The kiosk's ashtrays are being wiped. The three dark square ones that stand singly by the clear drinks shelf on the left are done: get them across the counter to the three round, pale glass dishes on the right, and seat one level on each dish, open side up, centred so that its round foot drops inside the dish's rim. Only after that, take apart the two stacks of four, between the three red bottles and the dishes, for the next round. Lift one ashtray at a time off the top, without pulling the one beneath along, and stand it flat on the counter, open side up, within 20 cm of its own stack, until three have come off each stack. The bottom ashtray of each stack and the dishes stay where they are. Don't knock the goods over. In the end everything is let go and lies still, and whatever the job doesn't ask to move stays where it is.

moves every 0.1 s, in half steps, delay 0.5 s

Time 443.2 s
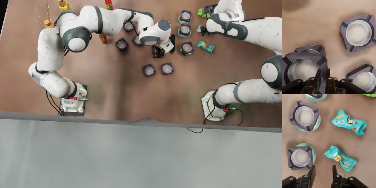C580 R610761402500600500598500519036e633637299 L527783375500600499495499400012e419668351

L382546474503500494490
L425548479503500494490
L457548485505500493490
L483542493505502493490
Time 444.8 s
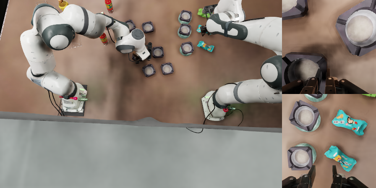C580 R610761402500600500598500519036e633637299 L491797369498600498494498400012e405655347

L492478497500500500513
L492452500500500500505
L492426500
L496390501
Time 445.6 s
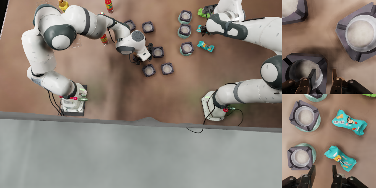C580 R610761402500600500598500519036e633637299 L494797368501600500495500400035e405655347

L480448496497504506500
L478476493495504507500
L478490490494504505500
L479494492494504505500
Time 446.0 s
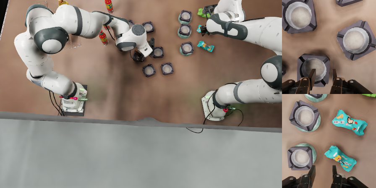C580 R610761402500600500598500519036e633637299 L497782370503600500497500400036e401650341

L481492490494504505500
L483492493496502504500
L488492495
L493492498
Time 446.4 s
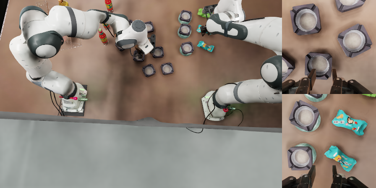C580 R610761402500600500598500519036e633637299 L497774370503600502496502400036e398646336

L496494498
L497498500
hold
hold
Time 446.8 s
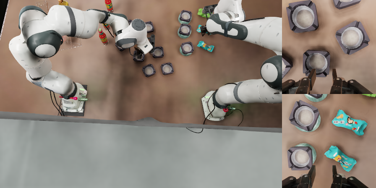C580 R610761402500600500598500519036e633637299 L495774370501600499495499400036e397646336

hold
hold
hold
hold
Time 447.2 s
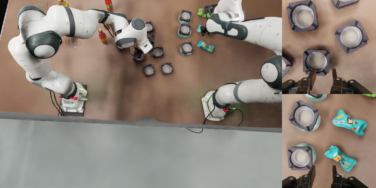C580 R610761402500600500598500519036e633637299 L495773369501600499495499400036e397646335

hold
hold
hold
hold
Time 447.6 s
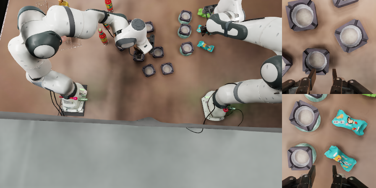C580 R610761402500600500598500519036e633637299 L494773369501600499495499400036e397646335

hold
hold
hold
hold
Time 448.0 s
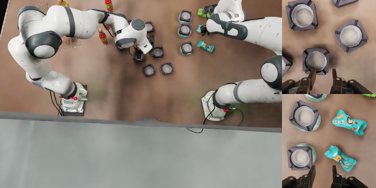C580 R610761402500600500598500519036e633637299 L494773369501600499495499400036e397646335

hold
hold
hold
hold
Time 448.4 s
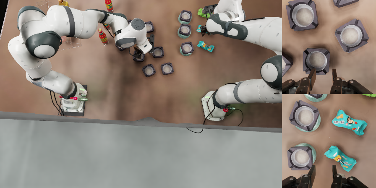C580 R610761402500600500598500519036e633637299 L494773369501600499495499400036e397646335

done
